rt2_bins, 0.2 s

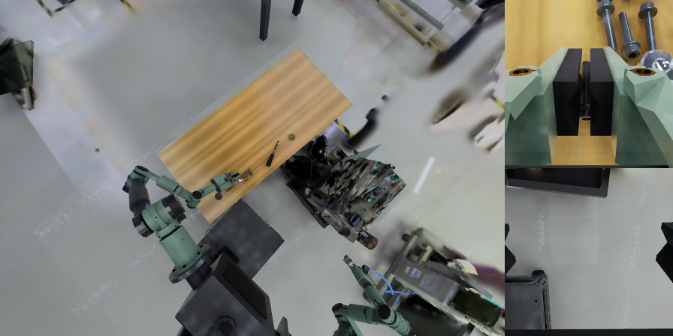R 404 -459 139, 26 0 -97, -2 -100 -1, 75. L 324 373 19, 69 -15 -71, -21 -98 0, 4. Camera 311 221 1191, 10 9 -99, 68 -73 0

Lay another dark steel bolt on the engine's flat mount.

0 128 128 128 128 128 128 0 130 128 130 128 126 129 255
